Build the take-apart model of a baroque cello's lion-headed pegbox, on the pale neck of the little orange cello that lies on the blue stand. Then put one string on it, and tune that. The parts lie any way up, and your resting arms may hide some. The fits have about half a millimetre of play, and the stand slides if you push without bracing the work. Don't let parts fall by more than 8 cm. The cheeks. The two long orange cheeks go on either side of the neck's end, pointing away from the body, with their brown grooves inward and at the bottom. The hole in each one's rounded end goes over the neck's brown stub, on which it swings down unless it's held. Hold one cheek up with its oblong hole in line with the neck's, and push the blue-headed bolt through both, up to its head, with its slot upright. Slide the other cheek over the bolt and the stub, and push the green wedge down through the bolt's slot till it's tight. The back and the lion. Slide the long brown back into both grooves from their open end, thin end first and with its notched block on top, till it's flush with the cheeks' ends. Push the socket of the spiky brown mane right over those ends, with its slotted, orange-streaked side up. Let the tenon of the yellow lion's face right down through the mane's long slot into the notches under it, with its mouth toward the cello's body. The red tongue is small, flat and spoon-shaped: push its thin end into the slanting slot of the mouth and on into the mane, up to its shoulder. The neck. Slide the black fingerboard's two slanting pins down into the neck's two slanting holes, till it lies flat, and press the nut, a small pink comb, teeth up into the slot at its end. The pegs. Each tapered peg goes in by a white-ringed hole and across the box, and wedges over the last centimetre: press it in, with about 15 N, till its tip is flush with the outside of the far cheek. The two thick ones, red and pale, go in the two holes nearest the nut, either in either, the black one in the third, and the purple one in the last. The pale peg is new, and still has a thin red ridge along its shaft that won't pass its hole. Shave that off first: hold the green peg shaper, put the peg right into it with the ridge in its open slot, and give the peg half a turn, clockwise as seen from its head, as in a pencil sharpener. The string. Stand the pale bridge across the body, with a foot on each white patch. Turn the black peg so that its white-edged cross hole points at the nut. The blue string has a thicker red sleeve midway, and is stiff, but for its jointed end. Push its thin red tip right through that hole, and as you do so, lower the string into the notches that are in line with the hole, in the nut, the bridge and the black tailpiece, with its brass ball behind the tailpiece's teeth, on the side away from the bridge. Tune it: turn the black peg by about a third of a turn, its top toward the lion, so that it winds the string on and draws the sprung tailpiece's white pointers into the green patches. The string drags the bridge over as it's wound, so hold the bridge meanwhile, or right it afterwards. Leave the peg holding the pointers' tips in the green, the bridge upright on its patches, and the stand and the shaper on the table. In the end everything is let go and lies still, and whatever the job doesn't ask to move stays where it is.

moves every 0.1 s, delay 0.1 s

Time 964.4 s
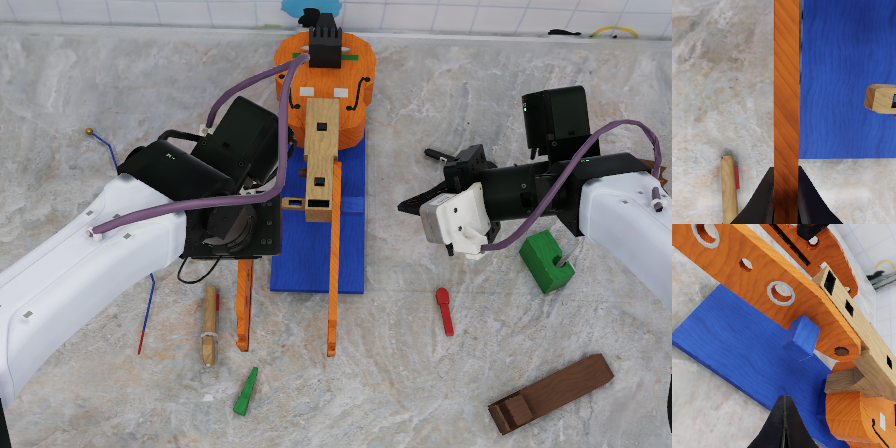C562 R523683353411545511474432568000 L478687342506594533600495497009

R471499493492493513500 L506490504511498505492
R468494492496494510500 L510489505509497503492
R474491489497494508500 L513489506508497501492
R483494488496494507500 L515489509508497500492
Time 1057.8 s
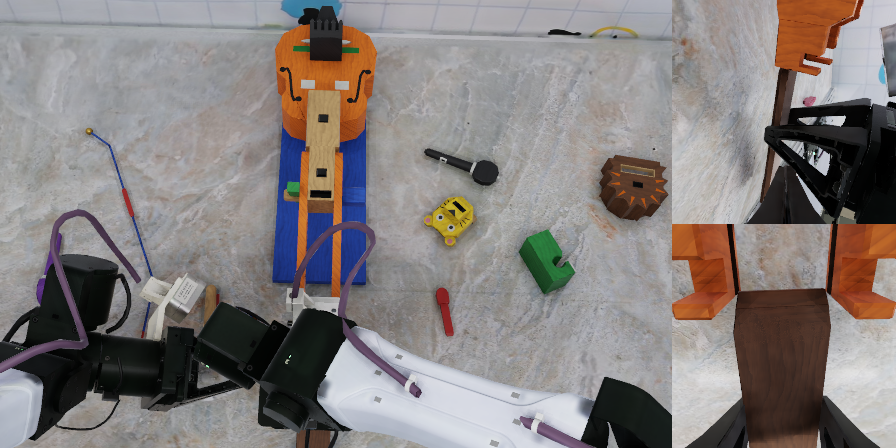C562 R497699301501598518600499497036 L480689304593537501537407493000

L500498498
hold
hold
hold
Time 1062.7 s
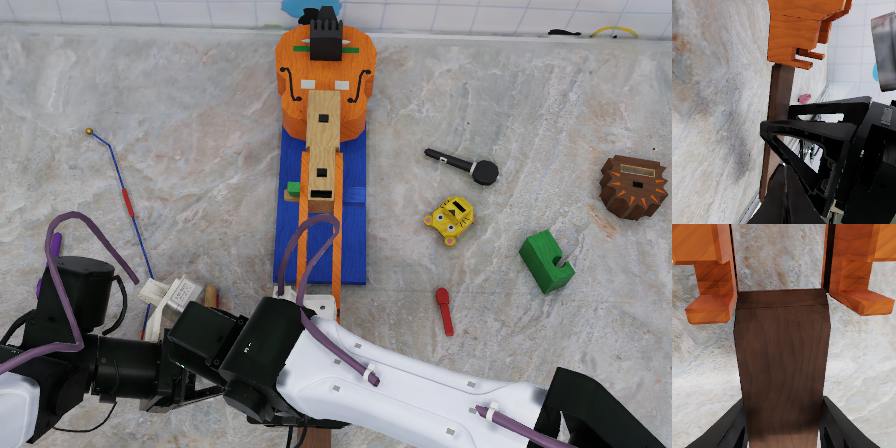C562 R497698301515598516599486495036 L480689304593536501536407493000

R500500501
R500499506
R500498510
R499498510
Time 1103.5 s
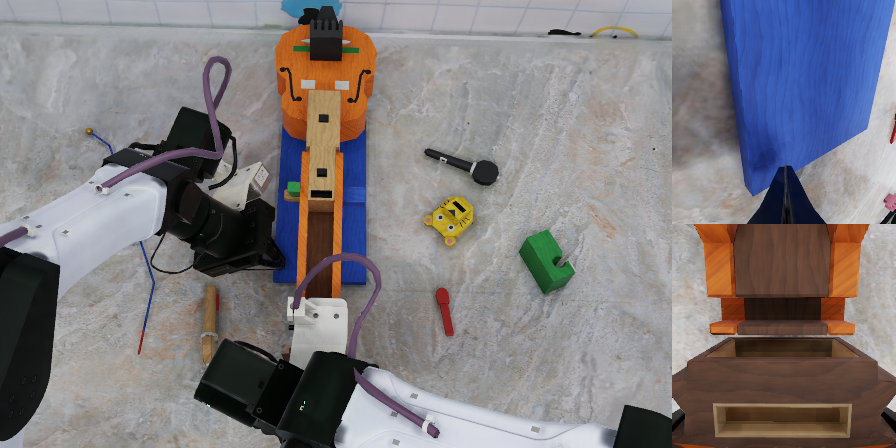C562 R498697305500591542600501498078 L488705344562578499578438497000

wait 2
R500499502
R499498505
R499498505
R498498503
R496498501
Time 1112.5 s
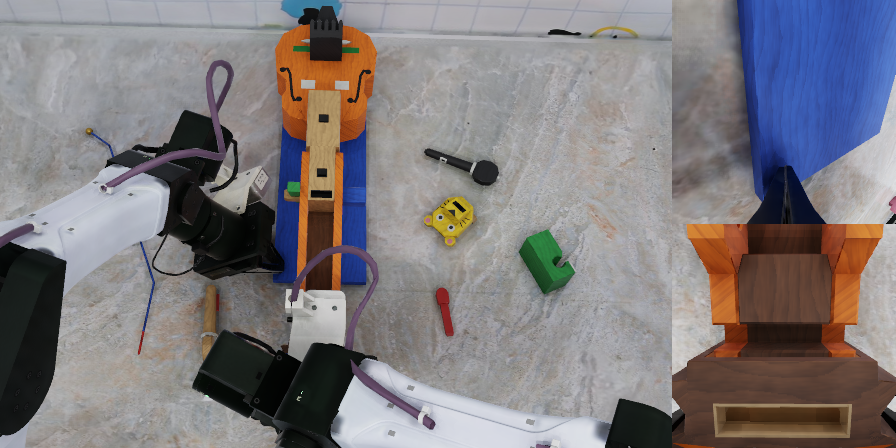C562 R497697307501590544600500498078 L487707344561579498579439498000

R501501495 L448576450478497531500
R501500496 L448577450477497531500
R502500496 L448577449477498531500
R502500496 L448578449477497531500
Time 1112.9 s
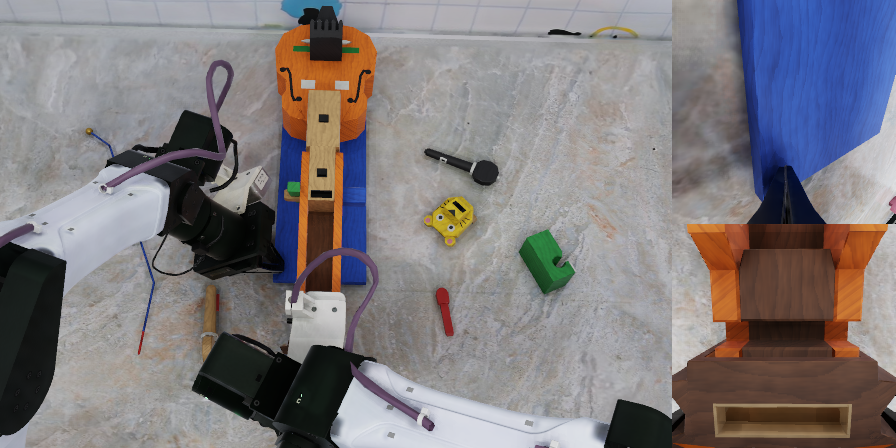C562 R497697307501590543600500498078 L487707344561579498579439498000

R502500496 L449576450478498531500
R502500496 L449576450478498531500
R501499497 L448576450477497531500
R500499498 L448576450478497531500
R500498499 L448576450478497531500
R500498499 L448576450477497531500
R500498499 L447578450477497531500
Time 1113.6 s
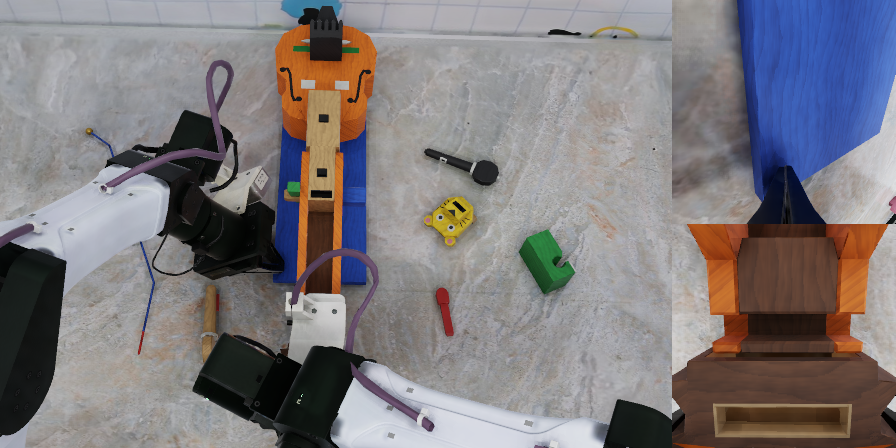C562 R497697306500590543600501498078 L487707344561579498579439498000

R501498500 L448577450477497531500
R501498500 L449576450478498531500
R501498500 L449576450478498531500
R501498500 L448576450478497531500
R501498500 L448576450478497531500
R500498500 L448577450477497531500
R500497500 L447578450477497531500
R500498501 L447577450477497531500
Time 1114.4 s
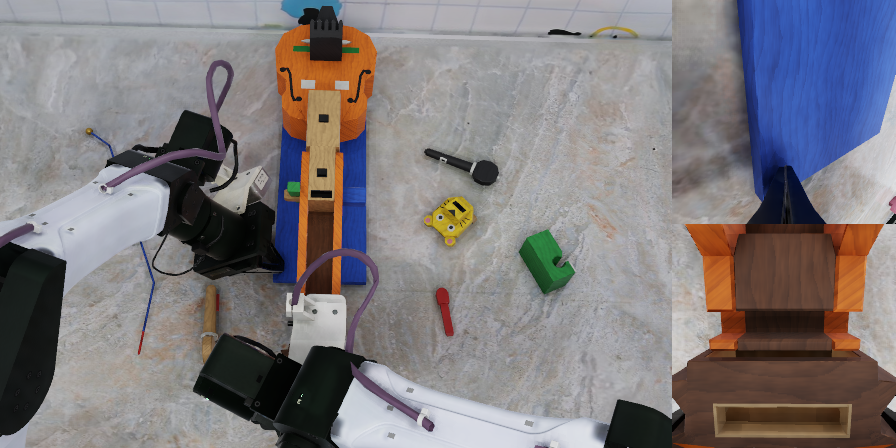C562 R497697306501591542600500498078 L487707344561579498579439498000

R499498501 L448576450478497531500
L449576450478498531500
L448577450477497531500
L448578450477497531500
R500499500 L448576450478497531500
L449576450478498531500
L448576450478497531500
L448577450477497531500
L448577450478497531500
L448578450477497531500
L448577450477497531500
L448577450477497531500
L448576450478497531500
L448576450478497531500
R501500502 L448576450478497531500
R502500505 L448577450477497531500
R502500505 L448578450477497531500
R501500504501500500490 L448577450477497531500
R500500503 L448576450478497531500
R500500503 L448576450478497531500
R500500503 L448577450477497531500
R500500503 L448578450477497531500
R500499504 L448577450477497531500
R500500504 L449575450478498531500
R500499504 L449576450478498531500
R500499504 L448576450478497531500
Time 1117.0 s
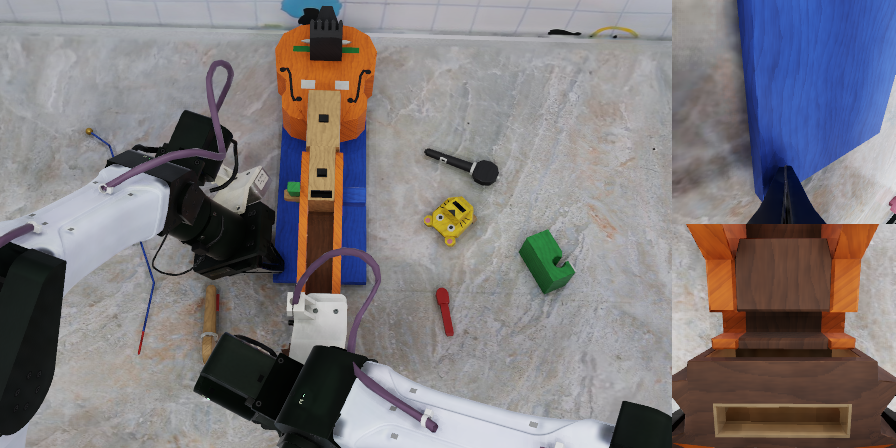C562 R497697306500591542600501498078 L487707344561579498579439498000

R500499506 L448576450478497531500
R500499507 L448576450478497531500
R499499507 L448578450477497531500
R498499505 L447578450477497531500
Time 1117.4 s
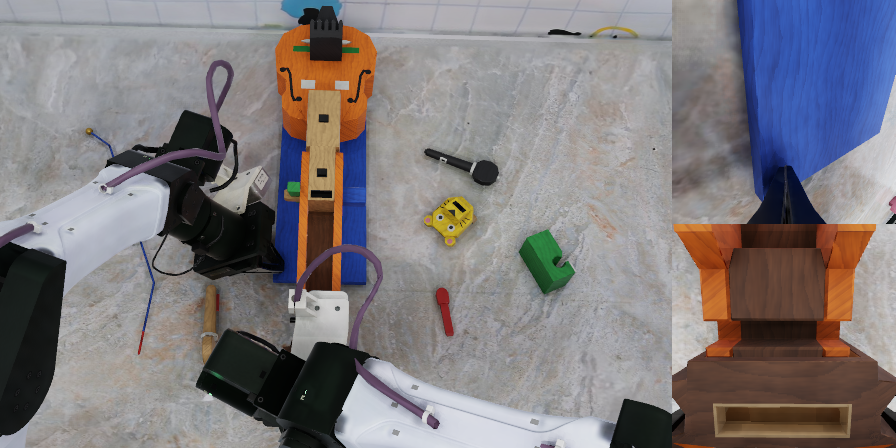C562 R498697307501591542600500498078 L487707344561579498579439498000

R498499505 L448578450477497531500
R498499505 L448576450478497531500
R498499505 L448576450478497531500
R499499504 L448576450478497531500
R499499504 L448578450477497531500
R499499504 L448578449477497531500
R499499504 L448578450477497531500
R499500503 L448577450477497531500
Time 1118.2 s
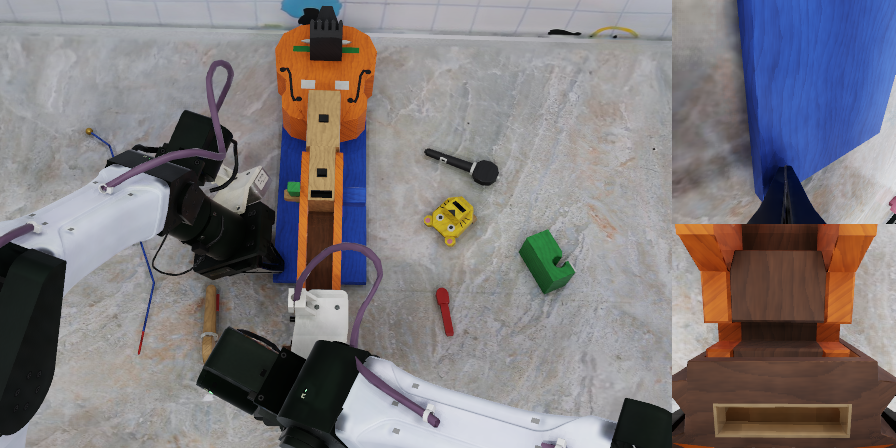C562 R498697307501591542600500499078 L487707344561579498579439498000

R499500503 L448577450477497531500
R499500503 L448576450478497531500
R498500501 L449575450478498531500
R497501499 L448576450478497531500
R497502498 L448577450477497531500
R498504495 L448577450477497531500
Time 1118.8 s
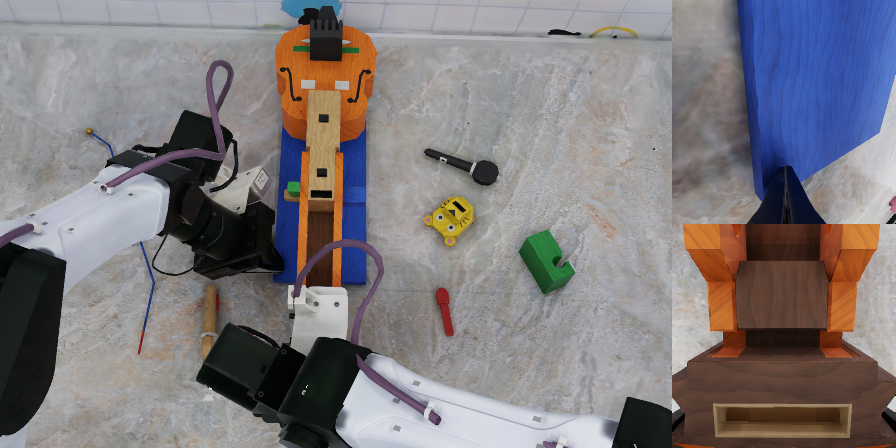C562 R498696308500591543600501498078 L487707344561579498579439498000

R498504493 L448577450477497531500
R498504493 L448576450478497531500
R498504493 L448576450478497531500
R498504493 L448576450478497531500
R498504493 L448577450477497531500
R499504494 L448578450477497531500
R500504496 L448578450477497531500
R500505496 L448576450478497531500
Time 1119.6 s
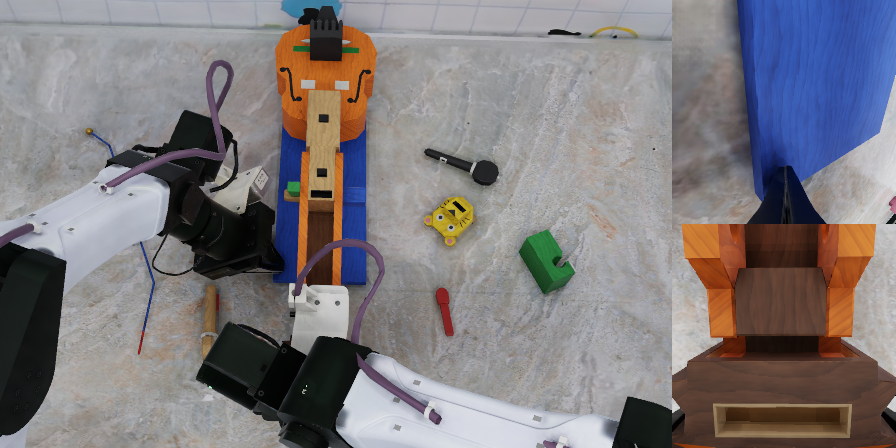C562 R497696308500590543600501497078 L487707344561579498579439498000

R500505496 L448576450478497531500
R500505496 L448577450477497531500
R501505497 L448578450477497531500
R501505497 L448577450477497531500
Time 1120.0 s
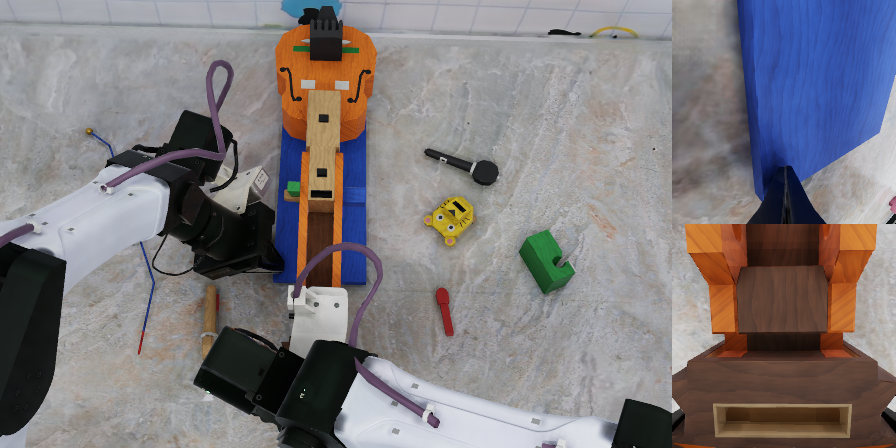C562 R497696308500590544600501497078 L487707344561579498579439498000

R501504498 L449576450478498531500
R501504498 L449576450478497531500
R501504498 L448576450478497531500
R501503498 L448576450478497531500
R501502498 L448577450477497531500
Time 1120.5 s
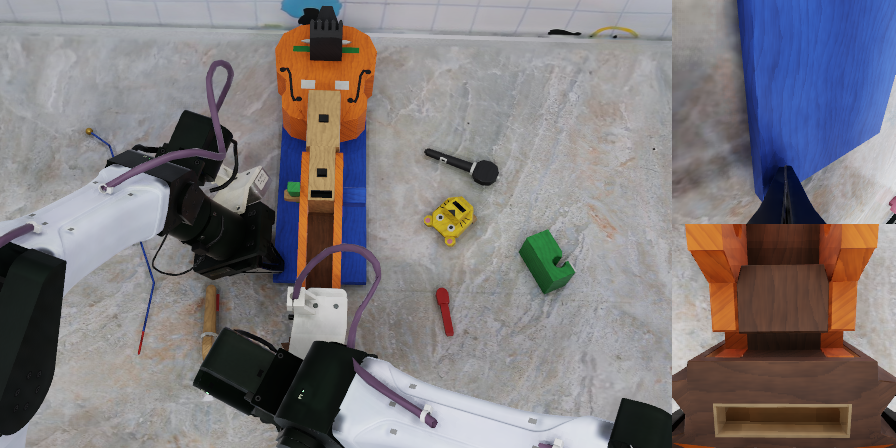C562 R497696308501590544600501497078 L487707344561579498579439498000

R501502498 L448578450477497531500
R501502498 L447578450477497531500
R501502498 L448576450478497531500
R501501498 L448576450478497531500
R501501498 L448576450477497531500
R501501498 L448578450477497531500
R501501499 L448577450477497531500
R501501499 L449576450478498531500
R501500502 L448576450478497531500
R502499506 L448576450478497531500
R501497512500500500490 L448577450477497531500
R500495516501500500490 L448578450477497531500
R499494519 L448578450477497531500
R499494523 L448576450478497531500
R499493525 L448576450478497531500
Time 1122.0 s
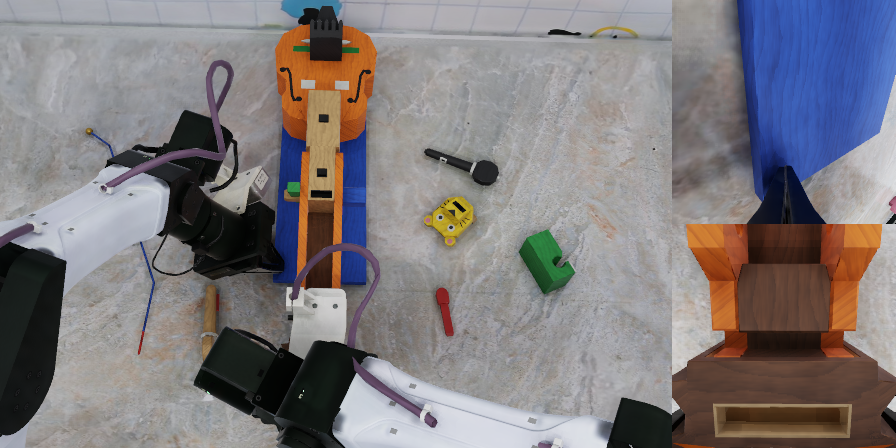C562 R497696309501590543600500498078 L487707344561579498579439498000

R499493524 L448576450478497531500
R499494520502501501490 L448578450477497531500
R499495516 L448578450477497531500
R497487528508504504490 L448577450477497531500
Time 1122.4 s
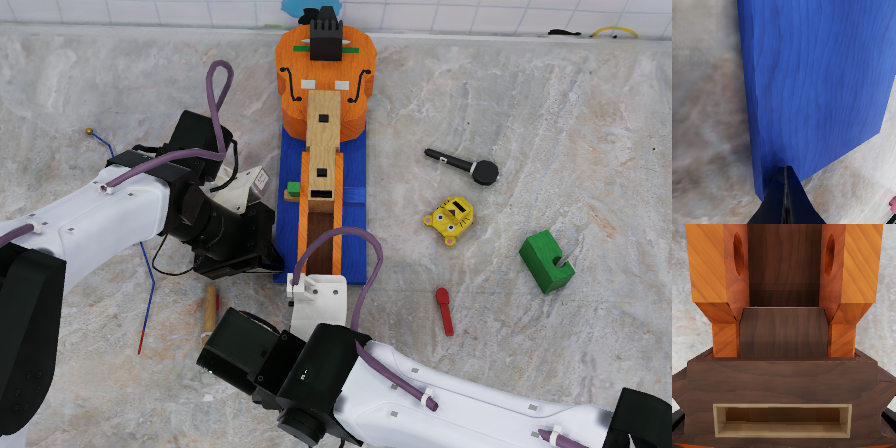C562 R497696311501590543600500498078 L487707344561579498579439498000

R495478542515507506490 L449576450478498531500
R495479539514506506490 L449576450478498531500
R496482533511505504490 L448576450478497531500
R497492514504501501490 L448576450478497531500
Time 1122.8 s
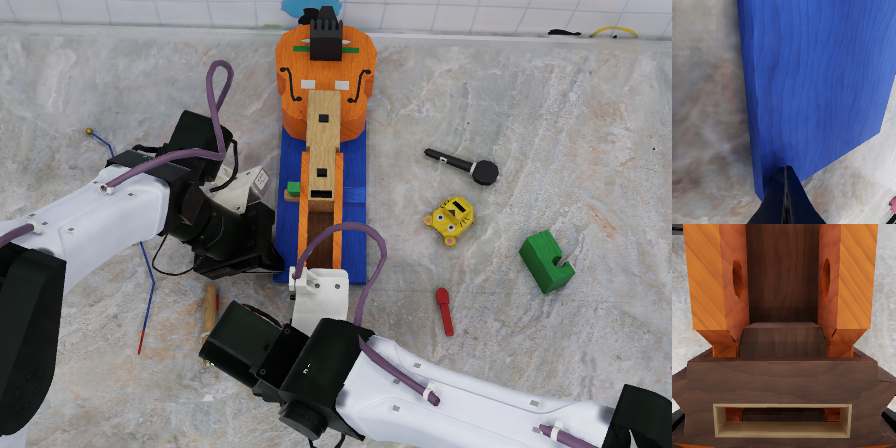C562 R497695313500589545600501497078 L487707344561579498579439498000

R498501499497498499490 L448577450477497531500
R498500500497498499490 L448578450477497531500
R498500501 L448577450477497531500
R497500501 L448576450478497531500
R497500501 L448576450478497531500
R497499501 L448576450478497531500
R497499502 L448577450477497531500
R497499501 L448578450477497531500
R498499502 L448578450477497531500
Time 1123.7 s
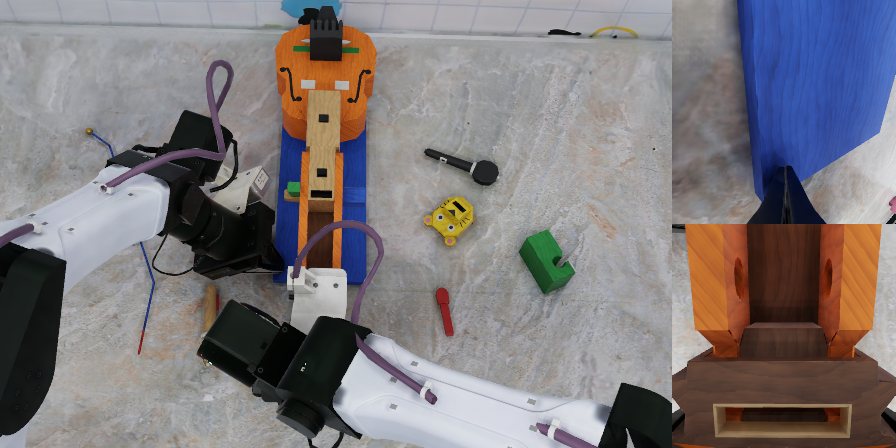C562 R497695313501590543600500498078 L487707344561579498579439498000

R498500502 L448576450478497531500
R498500501 L448576450478497531500
R498500502 L448576450478497531500
R498500502 L448578450477497531500
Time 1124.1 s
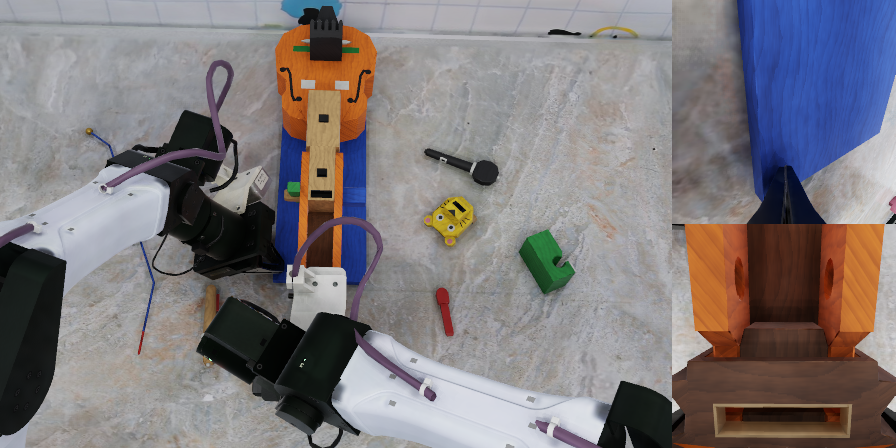C562 R497695313501591542600500498078 L487707344561579498579439498000

R499500500 L448578450477497531500
R500500498501501501490 L448578450477497531500
R500500498 L448576450478497531500
R500500498 L448576450478497531500
R501500498 L448576450478497531500
R501500498 L448578450477497531500
R502500501 L448578450477497531500
R503500503 L448578450477497531500
R502499505 L448576450478497531500
R501498507502501502490 L448576450478497531500
R501496510504502502490 L448576450478497531500
R500495513505502502490 L448578450477497531500
R499488523510504504490 L448578450477497531500
R497481534515506506490 L448578450477497531500
R497475541518508507490 L449576433471499532500
R497470546521509508490 L449575416464501532500
R498471543520509507490 L448575420465500532500
R498473541519508507490 L448576423467500532500
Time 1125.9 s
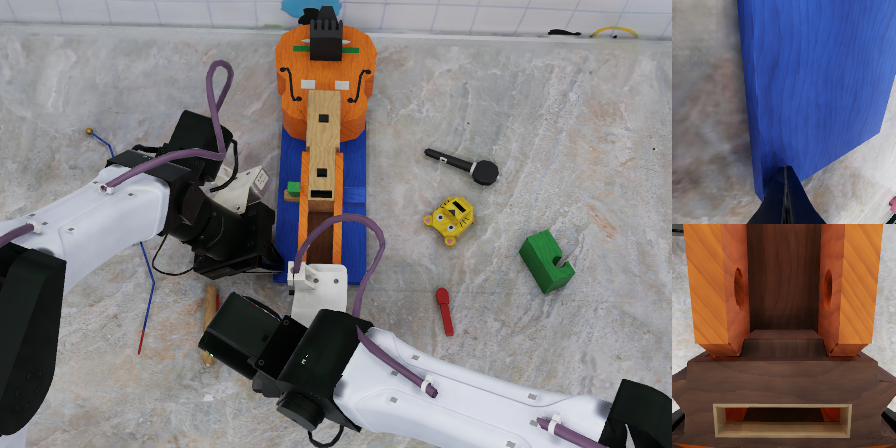C562 R497695314500590543600500498078 L487707344561579498579439498000

R498482527512505505490 L447575440474498532500
R499491513505502503490 L447575457481497531500
R499496506502501501490 L447576454479497531500
R500500499500499500490 L447577450477497531500
L448576450477497531500
L448576450478497531500
L448576450478497531500
L448576450477497531500
L448578450477497531500
L448577450477497531500
L448576450478497531500
L448576450478497531500
L448577450477497531500
L448578450477497531500
L448577450477497531500
L449576450478498531500
R501500501500500500514 L449576450478498531500
R502500502500501500509 L448576450478497531500
R502500502500501500508 L448576450478497531500
R504498503 L448576450478497531500
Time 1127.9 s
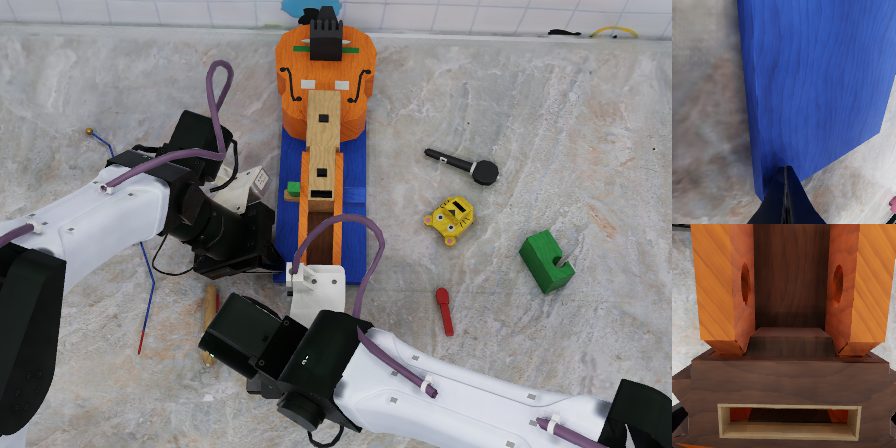C562 R497696313499591542600502499088 L487707344561579498579439498000

R509487494500503497500 L448577450477497531500
R514477485499503495500 L447578450477497531500
R514464479499503495500 L448578450477497531500
R514450477500504496500 L448577450477497531500
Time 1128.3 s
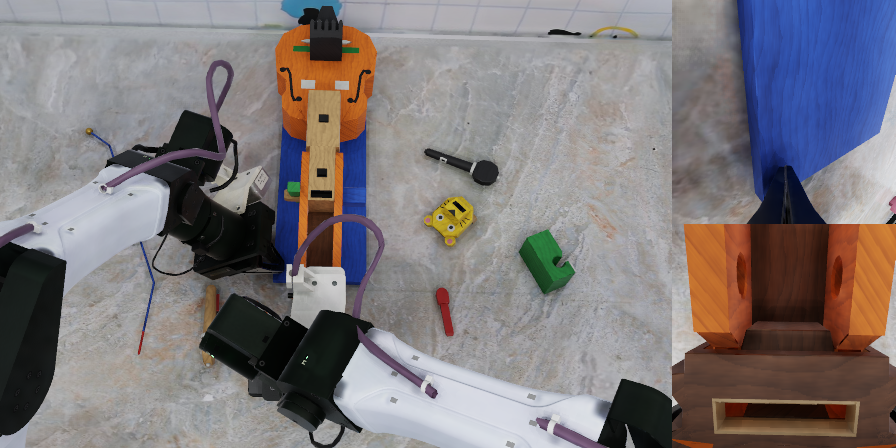C562 R498696311502592540600498500088 L487707344561579498579439498000

R510438480502506500500 L449576450478498531500
R511434483502509501500 L448576450478497531500
R534449505501521501500 L448576450478497531500
R554465525500533500500 L448577450477497531500
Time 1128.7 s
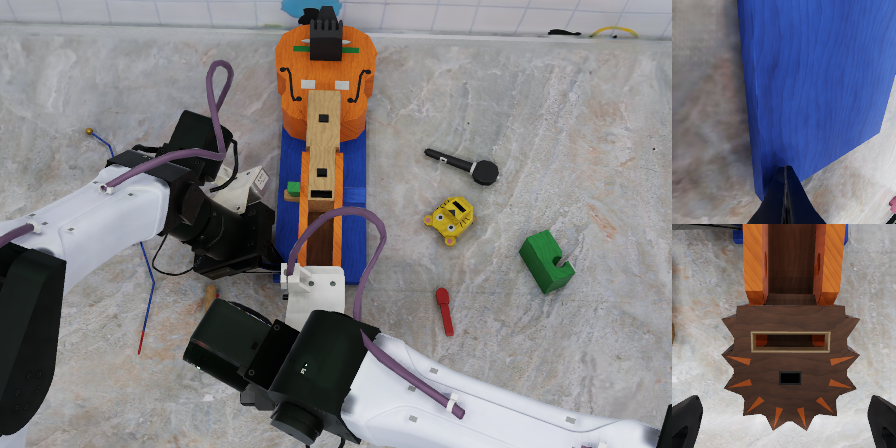C562 R496681307499592540600502497088 L487707344561579498579439498000

R572475536499541498500 L448577450477497531500
R579475542499545499500 L448577450477497531500
R570478546500541500500 L448576450478497531500
R561483550500536500500 L448576450478497531500
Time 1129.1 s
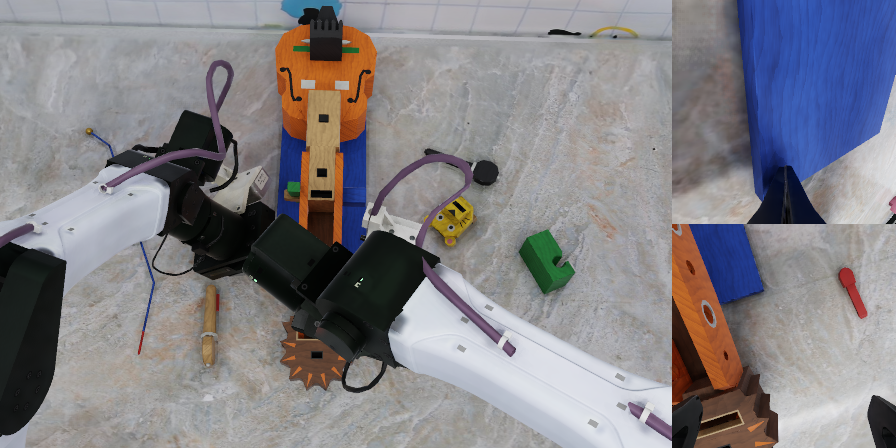C562 R517677322514593535591502459088 L487707344561579498579439498000

R551494557500530499475 L448576450478497531500
R544507561498526498475 L448578450477497531500
R537517558496521497487 L448578449477497531500
R531517556497519497500 L448577450477497531500
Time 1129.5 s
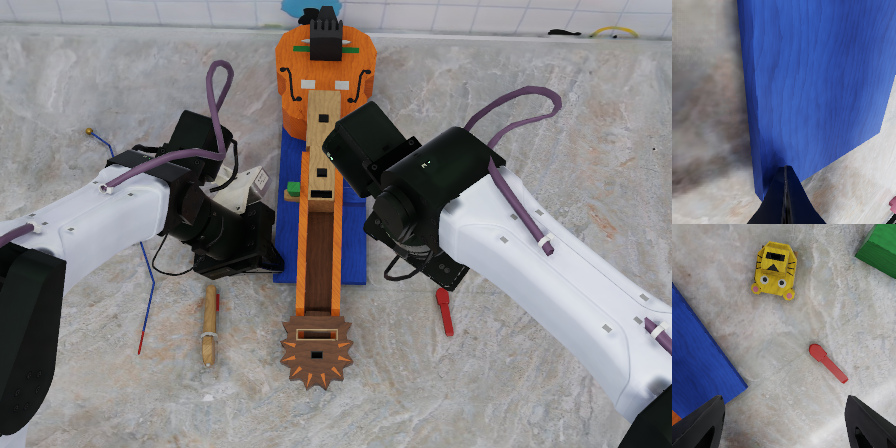C562 R531679345521593531576504435063 L487707344561579498579439498000

R523513546499514498500 L448576450478497531500
R517511537500511498500 L448577450477497531500
R511514520500508498500 L448577450477497531500
R507518512501506498500 L448577450477497531500
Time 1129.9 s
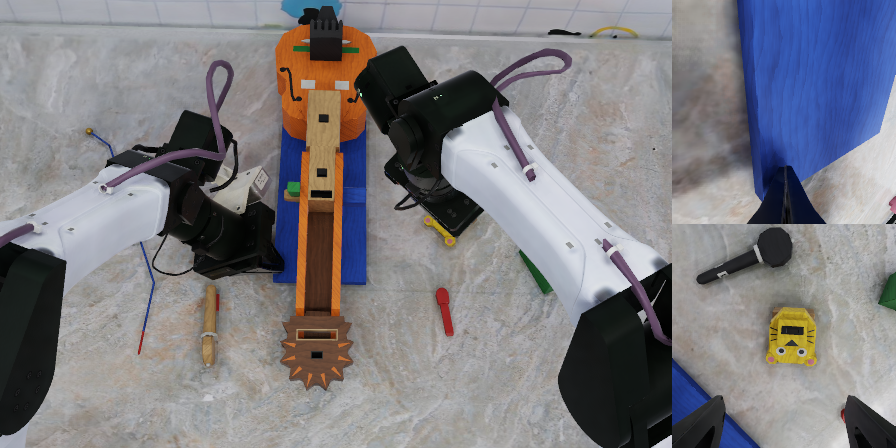C562 R536686359524593528569505427063 L487707344561579498579439498000

R507521502499505498500 L448576450478497531500
R509525497498504497500 L449576450478498531500
R509519496497504497500 L448576450478497531500
R509512497498504497500 L448577450477497531500
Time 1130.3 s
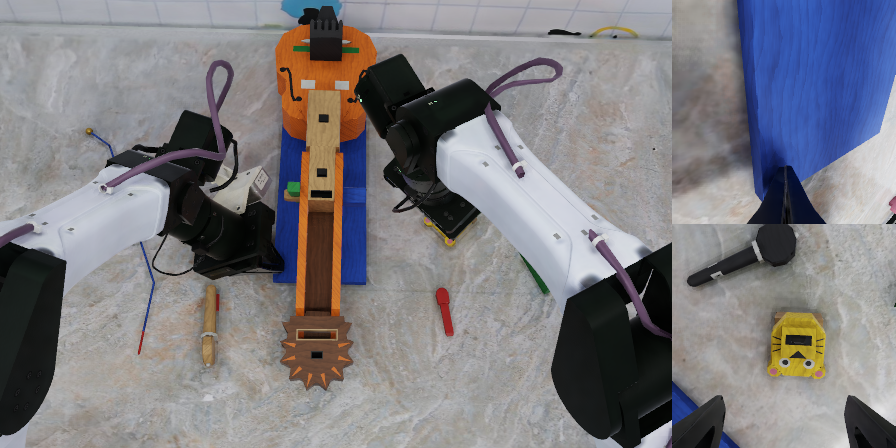C562 R536692359524593527569503427063 L487707344561579498579439498000

R508504500500504497500 L448577450477497531500
R508503499499505497500 L448578450477497531500
R509502498499505497500 L448576450478497531500
R509502498499505497500 L448575450478497531500
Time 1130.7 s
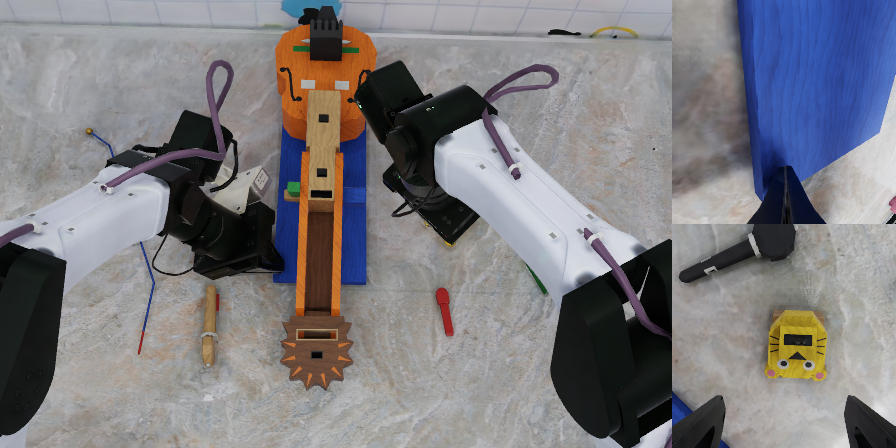C562 R536693359524593527569504427063 L487707344561579498579439498000

R509501498499504497500 L448576450478497531500
R508501498499503497500 L448578449477497531500
R507499498499502497500 L448578449477497531500
R505498498499502497500 L448578450477497531500
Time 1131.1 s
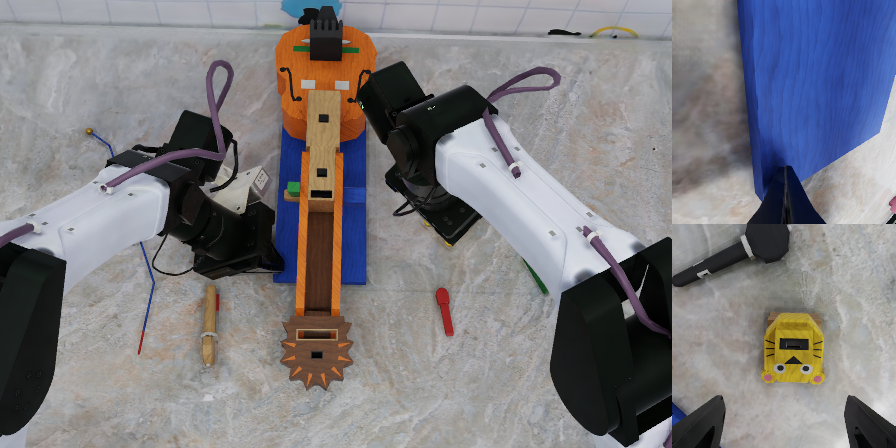C562 R537694359525593526567503425063 L487707344561579498579439498000

R504497499 L448577450477497531500
R502497500 L448577450477497531500
R500496501 L449576450478498531500
R499497501 L449576450478498531500
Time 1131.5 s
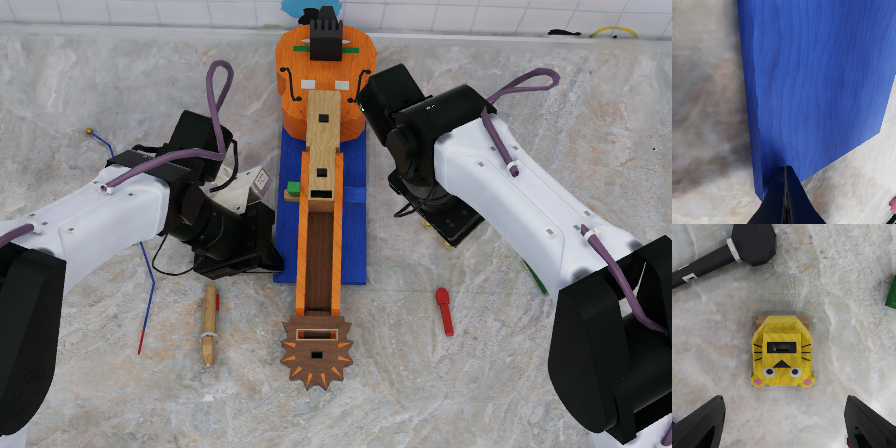C562 R538694359527593524566500425063 L487707344561579498579439498000

R499497502 L448576450478497531500
R499498501 L448576450478497531500
L448577450477497531500
L448578450477497531500
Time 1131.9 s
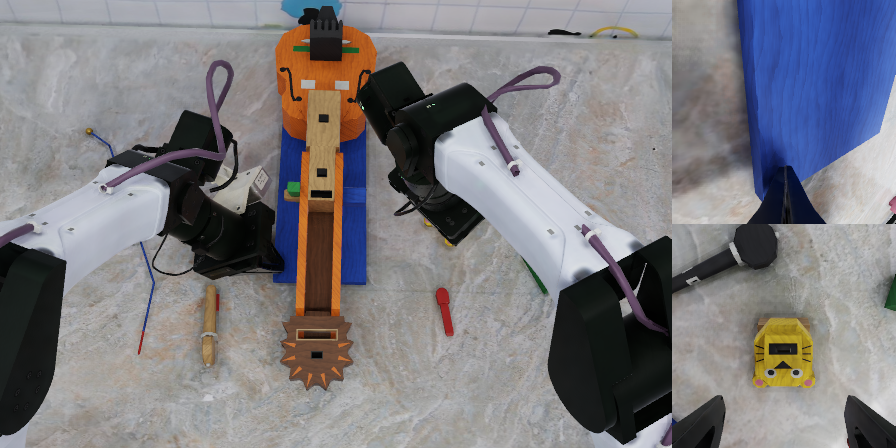C562 R538693359527593525565501424063 L487707344561579498579439498000

L447577450477497531500
R501509506501499501500 L448575450478497531500
R502518512502499501500 L448576450478497531500
R505526513 L448577450477497531500
R507535512 L448578450477497531500
R507534508499499500500 L448577450477497531500
R505528507 L449576450478497531500
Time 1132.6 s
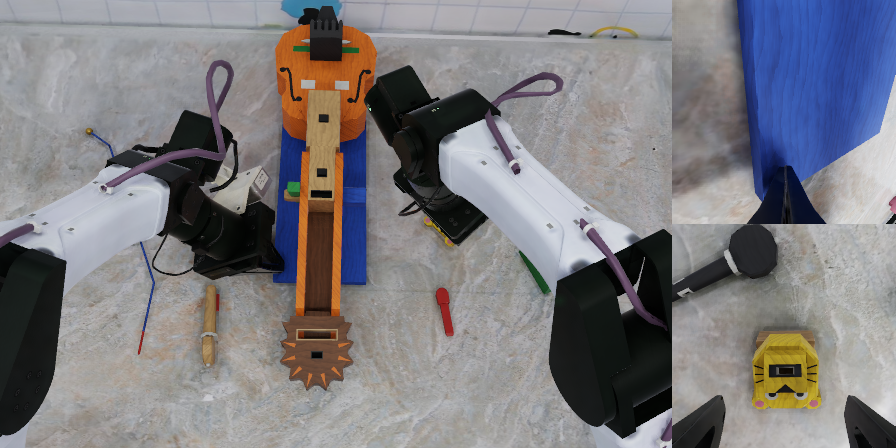C562 R541700361528593524564501423063 L487707344561579498579439498000

R503522506 L448576450478497531500
R503520503500497500500 L448576450478497531500
R501516502 L448577450477497531500
R500513502 L448578450477497531500
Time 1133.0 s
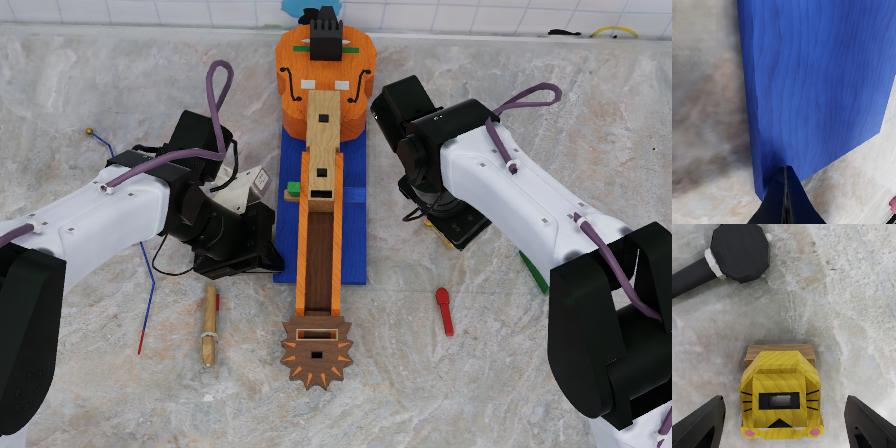C562 R542703362528593524564501423063 L487707344561579498579439498000

R500511502 L448578450477497531500
R500511501 L448576450478497531500
R500511501 L448576450478497531500
R500511501 L448576450478497531500
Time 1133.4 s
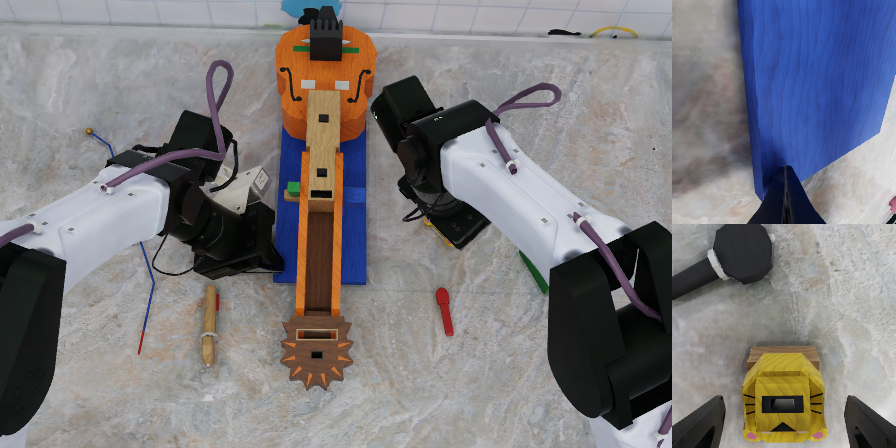C562 R542704362528593525565501424063 L487707344561579498579439498000

R500510500 L448578450477497531500
R500506500 L448578450477497531500
R500503501 L448578450477497531500
L448576450478497531500
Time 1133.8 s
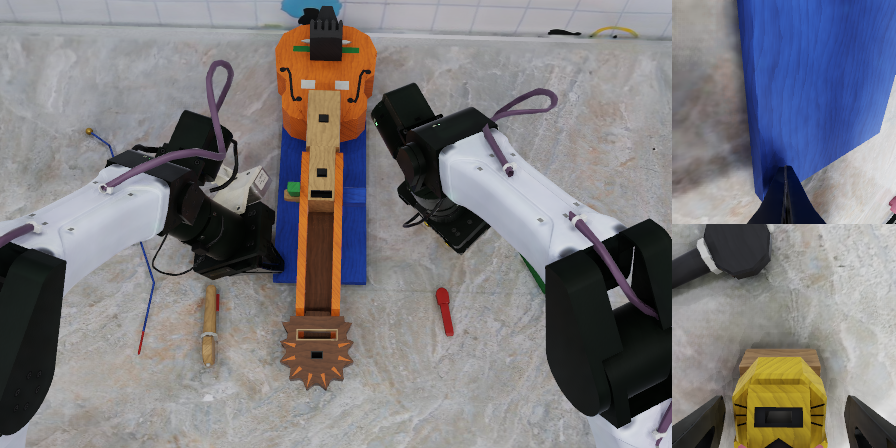C562 R542706362528593525566501425063 L487707344561579498579439498000

L448576450478497531500
L448576450478497531500
L448578450477497531500
L448578449477497531500
R498500498499500500460 L448578449477497531500
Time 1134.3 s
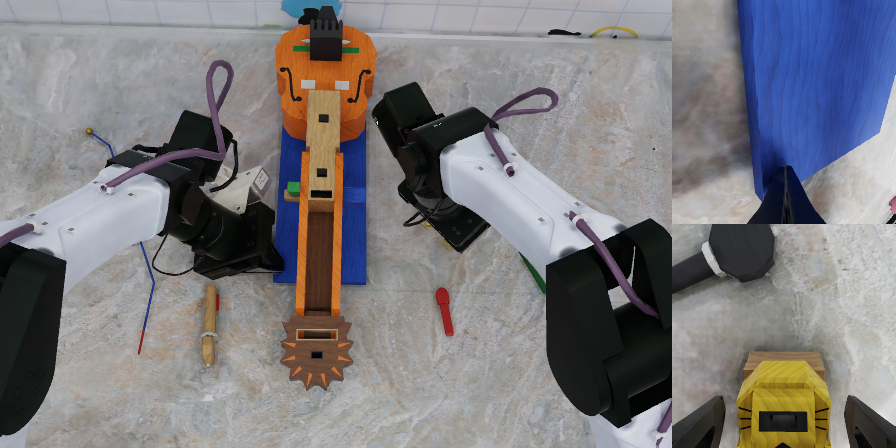C562 R542706363528593525566501425063 L487707344561579498579439498000

R496500498499500500460 L448577450477497531500
R496500498499500500460 L448577450477497531500
R496500498499500500460 L448577450477497531500
R498487494498500499460 L449576450478498531500
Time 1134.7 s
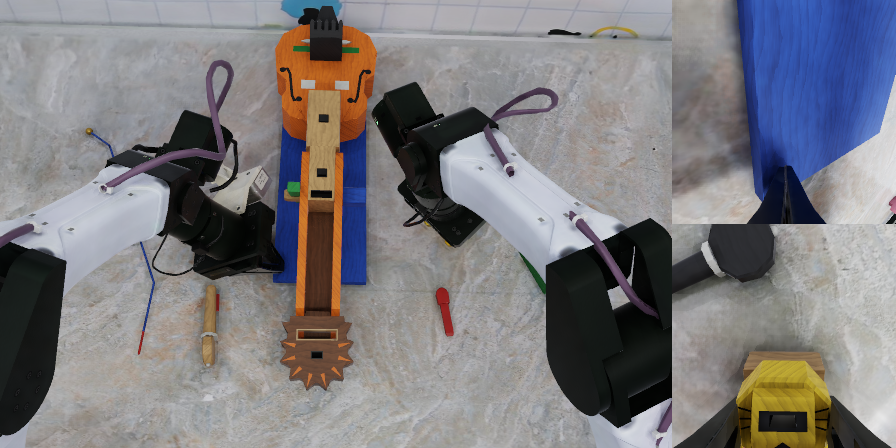C562 R542706363528593525566501425042 L487707344561579498579439498000

R500474490496500498460 L449576450478498531500
R499465494498500499490 L448575450478497531500
R497459500501500501490 L448576450478497531500
R497469499 L448576450478497531500
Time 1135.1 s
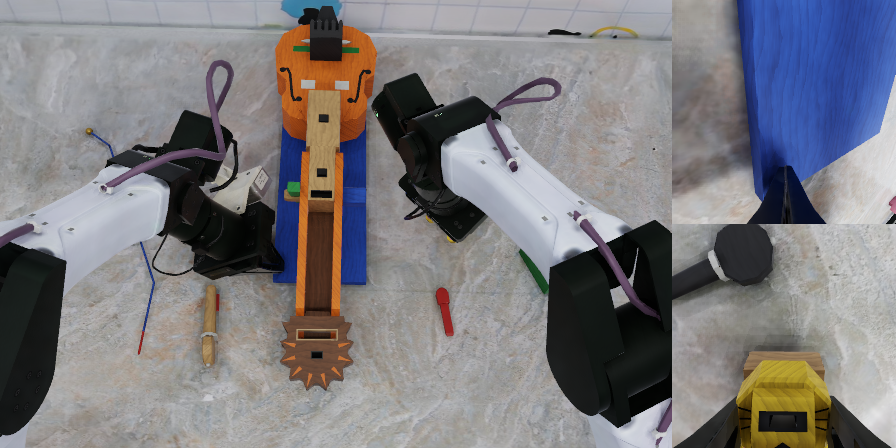C562 R542701363528593524566500425042 L487707344561579498579439498000

R498477496 L448578450477497531500
R499483495 L447578450477497531500
R498483496 L448578450477497531500
R497483497 L448576450478497531500
